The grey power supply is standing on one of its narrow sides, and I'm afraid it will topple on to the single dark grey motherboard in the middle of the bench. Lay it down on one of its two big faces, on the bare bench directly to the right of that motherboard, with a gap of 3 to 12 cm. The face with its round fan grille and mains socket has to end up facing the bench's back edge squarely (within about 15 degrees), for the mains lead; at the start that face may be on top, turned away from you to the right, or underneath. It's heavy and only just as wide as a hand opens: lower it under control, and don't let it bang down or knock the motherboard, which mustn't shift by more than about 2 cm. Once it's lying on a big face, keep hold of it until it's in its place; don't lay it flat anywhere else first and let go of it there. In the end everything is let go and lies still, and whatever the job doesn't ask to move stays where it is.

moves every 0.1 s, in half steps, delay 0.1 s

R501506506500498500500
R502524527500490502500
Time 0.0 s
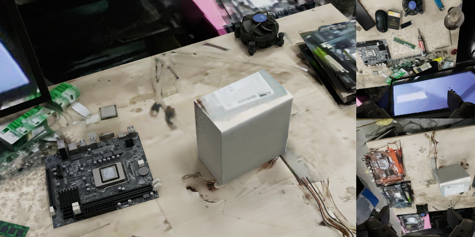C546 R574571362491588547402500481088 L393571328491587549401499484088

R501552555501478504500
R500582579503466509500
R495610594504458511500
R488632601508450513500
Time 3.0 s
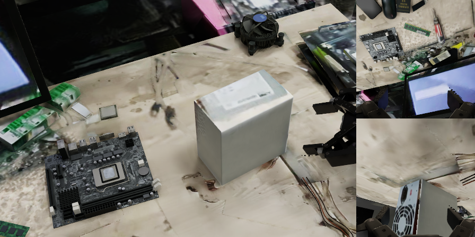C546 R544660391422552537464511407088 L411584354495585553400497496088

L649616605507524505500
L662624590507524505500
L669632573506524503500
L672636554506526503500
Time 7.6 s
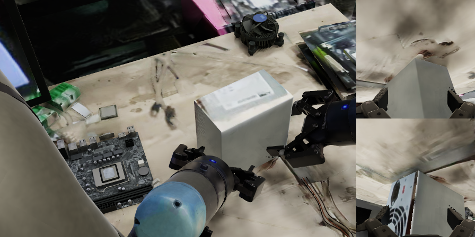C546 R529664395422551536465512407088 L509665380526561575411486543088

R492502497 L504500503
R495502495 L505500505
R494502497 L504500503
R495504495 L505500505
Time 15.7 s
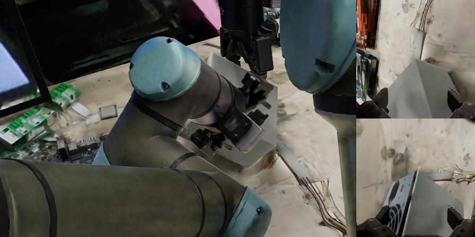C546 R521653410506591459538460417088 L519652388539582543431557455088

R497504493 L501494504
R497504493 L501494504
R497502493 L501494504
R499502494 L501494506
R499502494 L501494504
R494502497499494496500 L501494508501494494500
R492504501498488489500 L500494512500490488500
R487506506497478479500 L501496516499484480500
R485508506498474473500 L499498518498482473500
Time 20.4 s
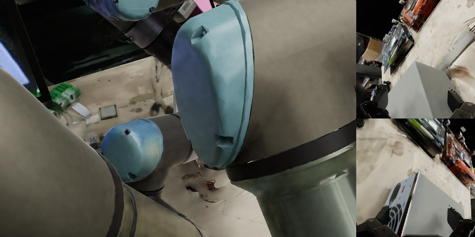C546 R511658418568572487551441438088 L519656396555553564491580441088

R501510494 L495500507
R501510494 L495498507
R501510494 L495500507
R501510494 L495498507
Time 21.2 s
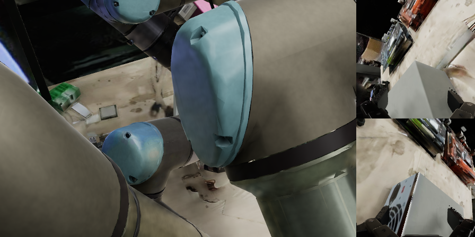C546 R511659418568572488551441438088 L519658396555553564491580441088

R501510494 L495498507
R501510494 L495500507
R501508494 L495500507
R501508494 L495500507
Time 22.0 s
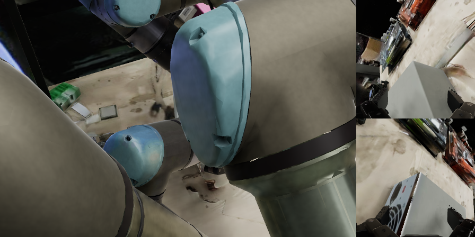C546 R511660418568572488551441438088 L519659396555553564491580441088

R501508494 L495498505
R501510494 L495500505
R501510494 L495502505
R501510494 L495502505
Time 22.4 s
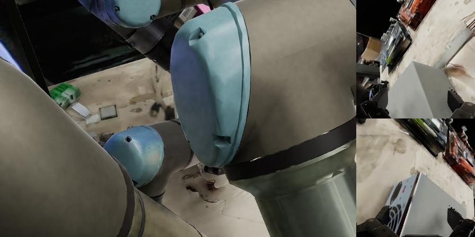C546 R511661418568572488551441438088 L519659396555553564491580441088

R501510492 L495504505
R500500500500500500500 L500500500
hold
R500500502 L500498498
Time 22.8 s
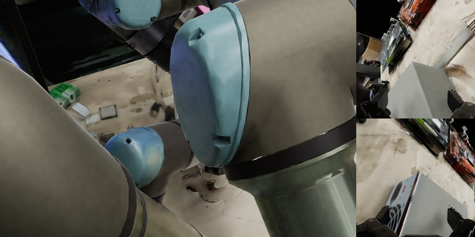C546 R511661418568572488551441437088 L519659396555553565492581441088

hold
hold
R500504502 L501498496
R497502506 L503498492
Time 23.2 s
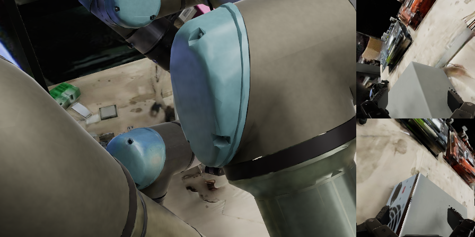C546 R511661418568572488551441437088 L519659396555553565492581441088

R494492513 L504488486
R493482519 L507478483
R493454519 L507448481
R496430515 L506426485
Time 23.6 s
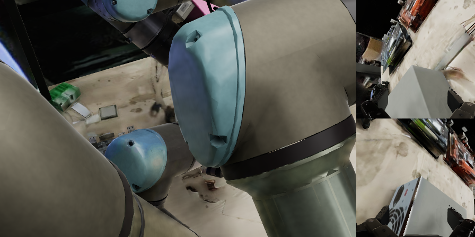C546 R510659420568572488551441438088 L520657394555553565492581441088

R496400512 L504396488
R496384510 L504386490
R499392506 L503392494
R500408502 L500408498
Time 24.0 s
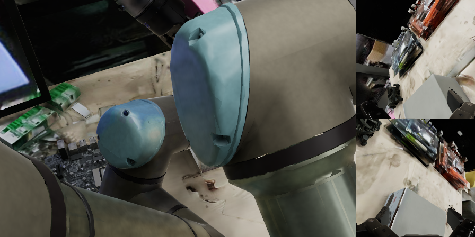C546 R509642423568572487551441438088 L521640392555553565492581441088

R500448500 L500446502
R500474500 L500474500
hold
hold
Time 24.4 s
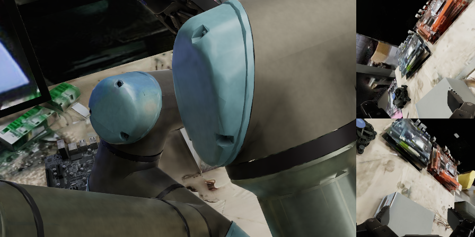C546 R509633423568572487551441438088 L521631391555553565492581441088

hold
hold
hold
hold
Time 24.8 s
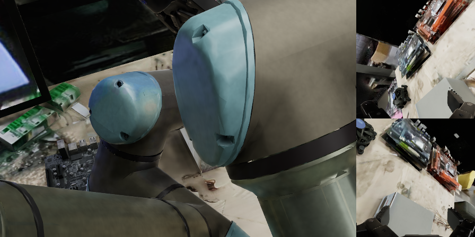C546 R509633423568572488551441438088 L521631391555553565492581441088

hold
hold
hold
hold
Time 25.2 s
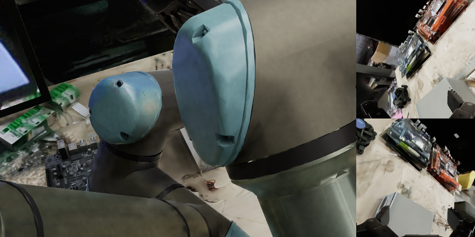C546 R509633423568572488551441438088 L521630391555553565492581441088

hold
hold
hold
hold
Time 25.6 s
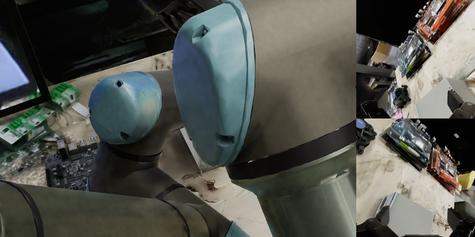C546 R509633423568572488551441438088 L521630391555553565492581441088

done
